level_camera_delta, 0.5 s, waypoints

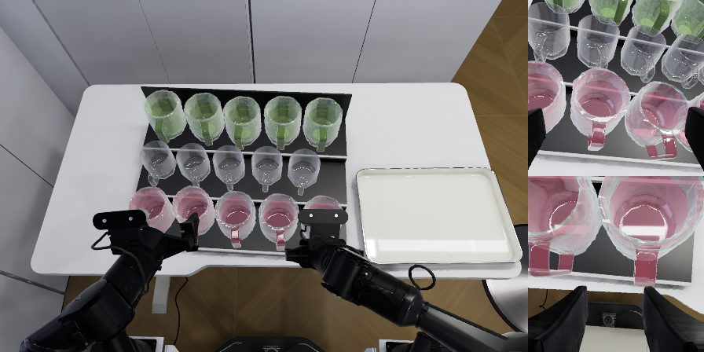R 92 729 212, -7 90 43, 100 8 1, 38. L -195 633 235, 13 61 78, 98 -20 -1, 99. Camera 881, -2 89 46, 100 2 0

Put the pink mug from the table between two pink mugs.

R544471493501500505501 L500500500500500500501
